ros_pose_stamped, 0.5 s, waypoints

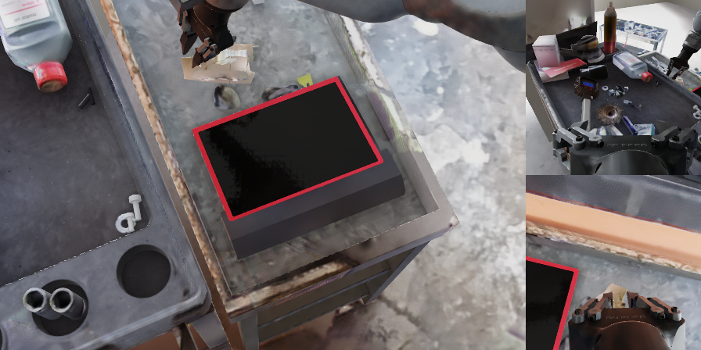R 595 38 -91, 2 31 -95, 90 41 15, 22. L 291 455 174, 73 -33 -59, -38 -92 5, 102. Camera 79 25 865, 31 -6 -95, -18 -98 0
right_pose: {position: {x: 0.5949, y: 0.0379, z: -0.0912}, orientation: {x: -0.527, y: -0.835, z: -0.138, w: 0.075}}
right_gripper: {position: 0.0221}
left_pose: {position: {x: 0.2915, y: 0.4554, z: 0.1742}, orientation: {x: 0.878, y: -0.162, z: 0.437, w: 0.108}}
left_gripper: {position: 0.1018}

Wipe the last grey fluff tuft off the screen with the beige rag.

right_pose: {position: {x: 0.6040, y: 0.0390, z: -0.0829}, orientation: {x: -0.598, y: -0.776, z: -0.169, w: 0.106}}
right_gripper: {position: 0.0168}
